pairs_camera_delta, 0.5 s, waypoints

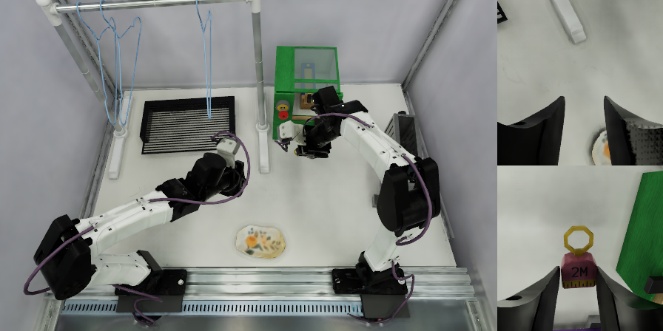R 187 -47 990, -38 31 87, -6 -95 31, 36. L -31 38 937, 49 -31 81, 87 26 -43, 43. Camera 980, -4 -50 -87

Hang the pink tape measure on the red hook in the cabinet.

R: position x=+3 y=-35 z=-33 rotation rx=+9.4 ry=+0.2 rz=+24.2 grip=-36 | L: position x=+53 y=-67 z=+1 rotation rx=+3.0 ry=+8.7 rz=-26.4 grip=+1
